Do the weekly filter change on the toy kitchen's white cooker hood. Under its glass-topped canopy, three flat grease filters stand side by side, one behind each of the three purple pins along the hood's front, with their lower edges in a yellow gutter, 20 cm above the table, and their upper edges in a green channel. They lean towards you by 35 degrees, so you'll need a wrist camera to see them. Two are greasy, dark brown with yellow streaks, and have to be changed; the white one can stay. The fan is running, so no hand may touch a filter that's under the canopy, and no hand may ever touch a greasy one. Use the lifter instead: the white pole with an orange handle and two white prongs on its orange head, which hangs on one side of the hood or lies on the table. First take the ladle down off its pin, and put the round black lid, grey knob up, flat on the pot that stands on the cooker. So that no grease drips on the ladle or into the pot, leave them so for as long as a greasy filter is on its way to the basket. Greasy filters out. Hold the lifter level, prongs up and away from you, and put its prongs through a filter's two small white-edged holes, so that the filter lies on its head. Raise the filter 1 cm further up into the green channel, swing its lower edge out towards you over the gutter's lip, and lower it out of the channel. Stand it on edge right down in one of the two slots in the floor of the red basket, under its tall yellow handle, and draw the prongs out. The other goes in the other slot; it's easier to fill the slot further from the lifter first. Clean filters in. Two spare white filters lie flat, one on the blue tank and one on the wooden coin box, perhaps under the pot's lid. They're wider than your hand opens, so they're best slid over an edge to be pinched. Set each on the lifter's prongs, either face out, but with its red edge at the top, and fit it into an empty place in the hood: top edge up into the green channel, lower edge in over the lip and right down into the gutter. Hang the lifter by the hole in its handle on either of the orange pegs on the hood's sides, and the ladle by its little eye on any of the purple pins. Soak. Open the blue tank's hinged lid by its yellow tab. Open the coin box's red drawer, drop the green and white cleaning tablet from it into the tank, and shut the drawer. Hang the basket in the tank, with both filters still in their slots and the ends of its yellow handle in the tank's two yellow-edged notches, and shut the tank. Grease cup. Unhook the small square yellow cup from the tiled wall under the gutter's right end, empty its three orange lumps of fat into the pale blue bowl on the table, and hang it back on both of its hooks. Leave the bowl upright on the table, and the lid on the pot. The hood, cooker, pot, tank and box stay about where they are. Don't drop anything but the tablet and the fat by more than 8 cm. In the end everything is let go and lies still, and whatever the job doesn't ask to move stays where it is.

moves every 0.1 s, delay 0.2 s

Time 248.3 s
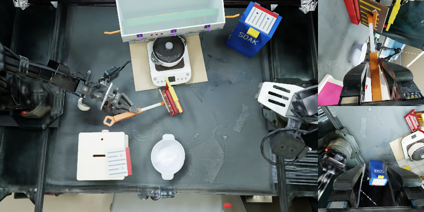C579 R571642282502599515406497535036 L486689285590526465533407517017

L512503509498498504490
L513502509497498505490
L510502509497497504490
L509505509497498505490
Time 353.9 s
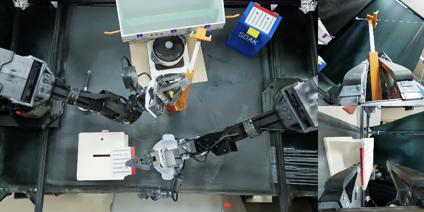C579 R476683243405520475481402495041 L521638299576445535486434426017

R498506505500501499480
R498507505
R498506505
R499507505
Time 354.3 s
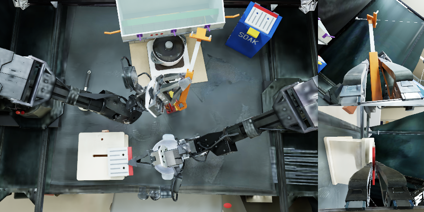C579 R476683243405520475481402495005 L521638299576445535486434426017

R498506505
R498504504
R499504503
R499503503
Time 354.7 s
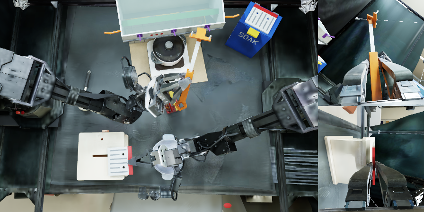C579 R476684244405521475480402495005 L521638299576445535486434426017

R503497502
R506489502500500499496
R508481500
R508476501501499499496
R508478499
R508481499
R506490498
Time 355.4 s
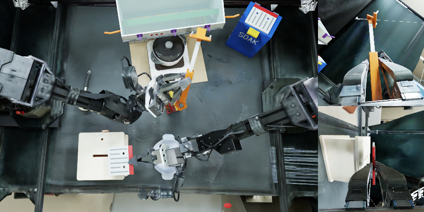C579 R478677244406521475480402495005 L521638299576445535486434426017

R505496498
R503501500
R502501501
R502501502
